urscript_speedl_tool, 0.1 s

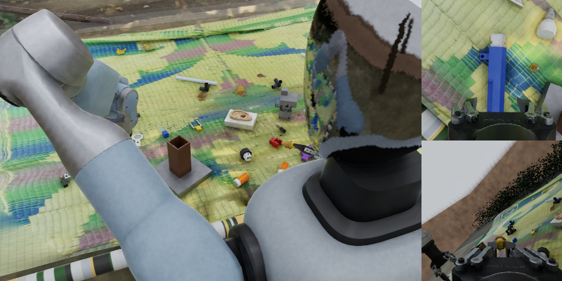R 229 707 782, -82 1 57, 44 65 61, 15. L -226 796 731, -1 100 2, 46 -2 89, 67. Camera 883, 0 66 75, 100 0 0

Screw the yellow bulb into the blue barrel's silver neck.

speedl(in_tool([0.000, -0.011, -0.001, 0.03, 0.12, 0.08]), a=5) # right
rq_move(255) # right
speedl(in_tool([0.008, -0.009, 0.031, 0.00, 0.00, 0.00]), a=5) # left
rq_move(88) # left
